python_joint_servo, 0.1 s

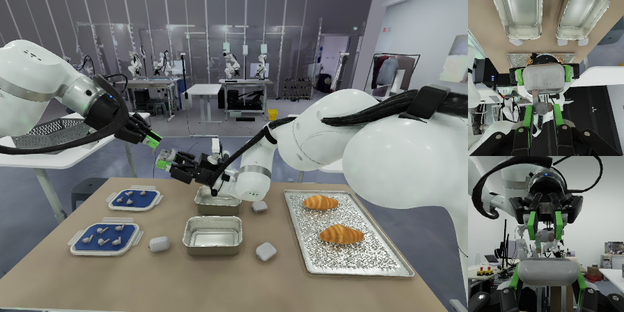R joints 38 26 -4 -111 127 88 -140, 459 172 299, -13 89 43, 99 14 1, 60. L joints -3 -23 -2 -126 -52 107 -83, 454 182 356, 9 -76 -65, 100 8 4, 23. Camera -83 -43 575, 90 0 -44, 1 -100 1
right.servo_j([0.658, 0.449, -0.061, -1.929, 2.222, 1.528, -2.440])
right.gripper.move(0.060)
left.servo_j([-0.056, -0.402, -0.038, -2.200, -0.914, 1.873, -1.446])
left.gripper.move(0.023)

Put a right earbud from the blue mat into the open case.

right.gripper.move(0.019)
left.servo_j([-0.083, -0.419, -0.076, -2.236, -0.989, 1.939, -1.506])
left.gripper.move(0.000)
